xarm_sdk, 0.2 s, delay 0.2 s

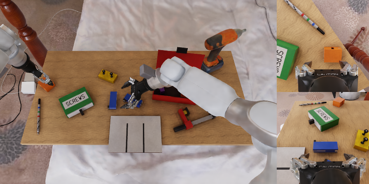R 580 102 173, -4 70 -71, 100 5 0, 101. L 636 448 204, 16 -10 -98, 54 84 0, 82. Camera 147 -7 987, 50 3 -87, 6 -100 -1
right.set_servo_cartesian([579.9, 101.9, 172.8, -179.8, -44.7, 92.7])
right.set_gripper_position(850)
left.set_servo_cartesian([635.8, 448.0, 203.8, 180.0, 10.8, 147.4])
left.set_gripper_position(694)

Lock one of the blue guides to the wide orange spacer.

right.set_servo_cartesian([581.0, 102.9, 174.9, -179.9, -44.9, 92.8])
left.set_servo_cartesian([639.3, 464.7, 196.9, 179.8, 9.6, 146.8])
